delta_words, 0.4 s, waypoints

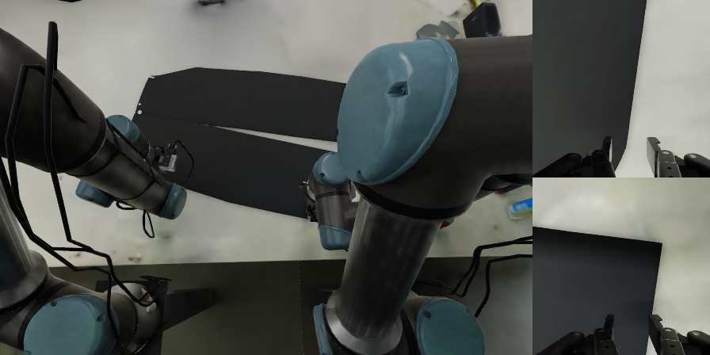R 147 887 218, 0 100 0, -5 0 -100, 40. L -312 897 304, -1 100 0, -17 -1 -98, 40. Camera 948, 2 95 32, 100 -2 0

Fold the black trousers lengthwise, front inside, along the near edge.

R left 13 down 27 near 26 cw 8 close 1 L left 11 down 17 away 6 tipaway 0 close 1
